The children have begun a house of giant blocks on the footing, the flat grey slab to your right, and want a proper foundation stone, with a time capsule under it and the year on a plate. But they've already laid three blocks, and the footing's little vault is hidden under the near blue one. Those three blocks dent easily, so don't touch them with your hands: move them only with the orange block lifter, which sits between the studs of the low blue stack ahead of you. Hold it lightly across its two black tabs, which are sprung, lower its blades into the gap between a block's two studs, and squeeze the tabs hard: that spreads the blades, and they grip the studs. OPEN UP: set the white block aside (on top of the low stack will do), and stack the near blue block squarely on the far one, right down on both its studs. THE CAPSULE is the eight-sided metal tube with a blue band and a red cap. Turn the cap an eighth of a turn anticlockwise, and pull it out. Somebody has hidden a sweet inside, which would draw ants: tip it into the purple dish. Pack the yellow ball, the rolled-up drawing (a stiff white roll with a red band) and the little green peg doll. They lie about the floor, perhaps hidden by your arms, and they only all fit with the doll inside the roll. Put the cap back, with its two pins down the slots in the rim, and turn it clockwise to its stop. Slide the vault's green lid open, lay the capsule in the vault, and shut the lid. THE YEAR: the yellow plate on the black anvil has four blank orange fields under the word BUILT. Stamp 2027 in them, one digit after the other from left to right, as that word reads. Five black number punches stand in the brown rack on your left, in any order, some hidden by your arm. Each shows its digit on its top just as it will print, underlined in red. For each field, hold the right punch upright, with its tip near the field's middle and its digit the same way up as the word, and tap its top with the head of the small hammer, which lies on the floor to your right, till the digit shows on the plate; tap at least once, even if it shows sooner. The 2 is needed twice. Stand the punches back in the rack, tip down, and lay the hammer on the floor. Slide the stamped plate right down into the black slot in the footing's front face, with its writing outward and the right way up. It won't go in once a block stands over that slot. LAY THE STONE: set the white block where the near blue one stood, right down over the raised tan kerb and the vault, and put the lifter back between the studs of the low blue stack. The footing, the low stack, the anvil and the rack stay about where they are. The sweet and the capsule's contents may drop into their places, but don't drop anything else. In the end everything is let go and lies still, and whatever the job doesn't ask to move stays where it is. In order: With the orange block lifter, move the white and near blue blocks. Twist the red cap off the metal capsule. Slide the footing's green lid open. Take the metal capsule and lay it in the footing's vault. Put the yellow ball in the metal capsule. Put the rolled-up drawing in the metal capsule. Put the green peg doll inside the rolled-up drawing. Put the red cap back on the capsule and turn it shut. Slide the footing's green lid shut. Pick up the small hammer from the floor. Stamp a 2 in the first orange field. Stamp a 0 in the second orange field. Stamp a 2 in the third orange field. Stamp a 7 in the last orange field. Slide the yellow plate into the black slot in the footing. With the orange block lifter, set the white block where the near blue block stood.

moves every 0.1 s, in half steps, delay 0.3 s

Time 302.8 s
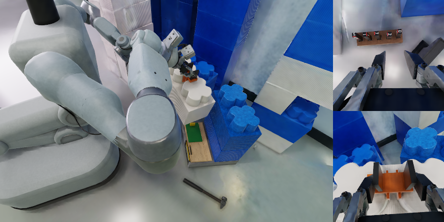C552 R531625401563568539539515409058e494568283 L465689473528593525568500426034e380604515

R518542463495512498490
R520556452491516499490
R512536470494512500490
R513536473494510500490
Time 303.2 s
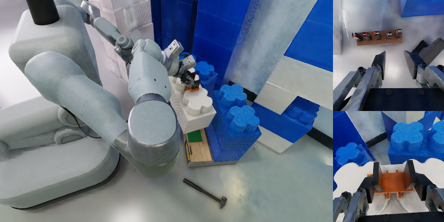C552 R534633394566568530531512406058e493570282 L465689473528593525568500426034e380604515

R519544465495514498490
R522556451491518499490
R511538472494510500490
R515538477496508500490
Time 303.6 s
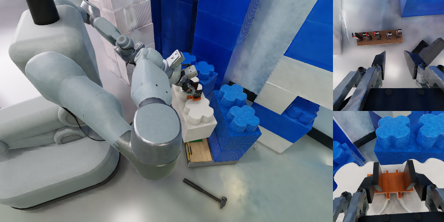C552 R537641386569569520522507403058e494573282 L465689473528593525568500426034e380604515

R521548471495510498490
R521554466493512498490e510504515
R520552480496508500490e513504517
R521544492
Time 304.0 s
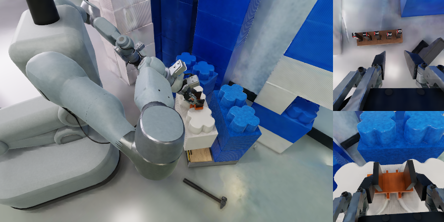C552 R541650379571569511513503401058e495575283 L465689473528593525568500426034e380604515

R519540495
R510526498498502501490
R509520501
R510518505
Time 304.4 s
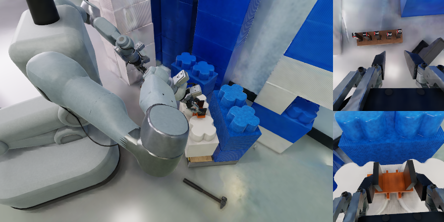C552 R544660375572570506508500400058e496577286 L465689473528593525568500426034e380604515

R510520503
R508516503
R508514503e506492510
R508512503e506490510
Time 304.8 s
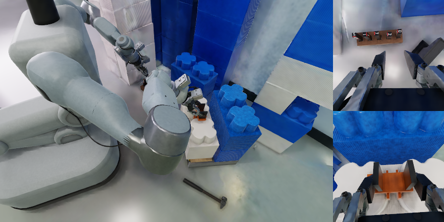C552 R546665375571570505507499400058e497579287 L465689473528593525568500426034e380604515

R510510503
R508510503
R505506502
R501502504
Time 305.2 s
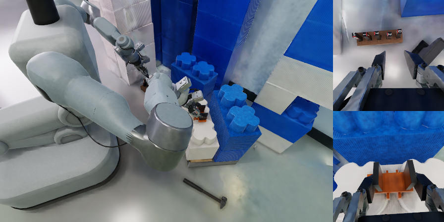C552 R547668375571570505507499400058e498579289 L465689473528593525568500426034e380604515

R501498504
R503498503
R503498503
hold
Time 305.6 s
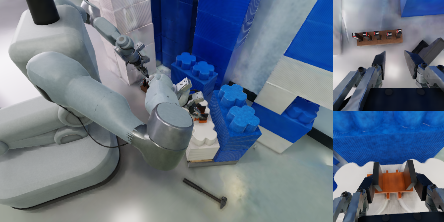C552 R548669375571570505507499400058e499579289 L465689473528593525568500426034e380604515

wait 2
R510510503
R519522504
R522530500
R521532498
R513530499
R506530500
R504518500
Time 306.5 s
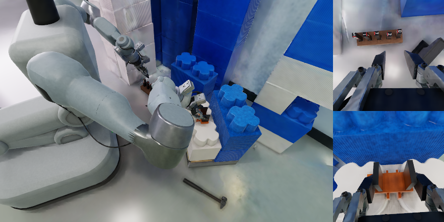C552 R551673376572570505508500400058e499581291 L465689473528593525568500426034e380604515

R504514499
R502514499
R502518499
R502510499
